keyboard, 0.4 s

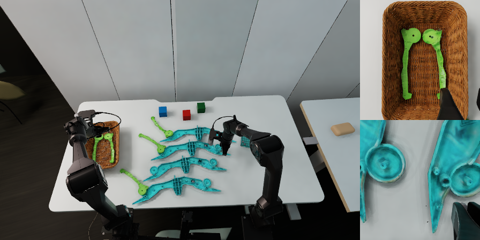R 229 1048 518, 0 100 0, 21 0 98, 9. L -422 861 500, -6 93 36, 99 0 16, 30. Camera 1095, -1 83 56, 100 2 0

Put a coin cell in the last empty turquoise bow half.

R> a40 r2 s21 q1 x9
